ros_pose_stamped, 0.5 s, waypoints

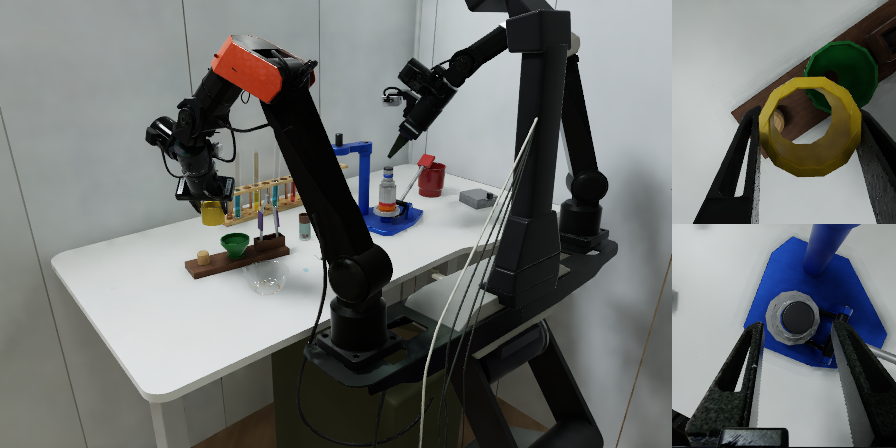R 350 -77 194, 49 30 -82, 54 -84 1, 37. L 411 368 130, 45 -34 -83, -63 -78 -2, 46. Camera -496 756 501, 73 -57 -39, -61 -79 0
right_pose: {position: {x: 0.3505, y: -0.0767, z: 0.1943}, orientation: {x: -0.916, y: -0.267, z: -0.289, w: 0.080}}
right_gripper: {position: 0.0369}
left_pose: {position: {x: 0.4114, y: 0.3681, z: 0.1303}, orientation: {x: 0.900, y: -0.322, z: 0.280, w: 0.091}}
left_gripper: {position: 0.0459}

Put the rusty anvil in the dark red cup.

right_pose: {position: {x: 0.3504, y: -0.0766, z: 0.1944}, orientation: {x: -0.916, y: -0.267, z: -0.289, w: 0.079}}
right_gripper: {position: 0.0380}
left_pose: {position: {x: 0.4117, y: 0.3916, z: 0.0968}, orientation: {x: 0.904, y: -0.313, z: 0.277, w: 0.095}}
left_gripper: {position: 0.0396}
